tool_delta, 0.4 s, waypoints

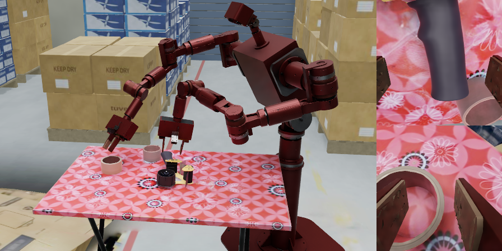R -346 751 1781, -51 71 -48, -69 -1 72, 32. L -70 752 1758, -17 98 8, -98 -17 -5, 70. Camera 845, 0 34 94, 100 0 0

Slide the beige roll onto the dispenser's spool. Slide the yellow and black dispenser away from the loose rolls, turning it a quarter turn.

R497509516500500501498 L498506519497503484498
